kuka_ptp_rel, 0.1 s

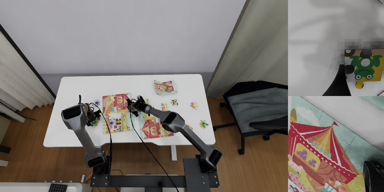R joints 50 156 -126 -3 34 108, 395 163 16, 31 36 -88, -75 -47 -46, 0. L joints 21 118 -53 0 28 -25, 293 416 20, -1 -1 -100, 72 -70 0, 58. Camera -142 33 1144, 50 2 -87, -1 -100 -2

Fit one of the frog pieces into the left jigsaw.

R: PTP_REL {A1 0.01, A2 0.02, A3 -0.09, A4 -0.01, A5 0.07, A6 0.02}
L: PTP_REL {A1 -1.64, A2 0.13, A3 -1.18, A4 0.03, A5 1.20, A6 -5.85}
L: GRIP(55.8)
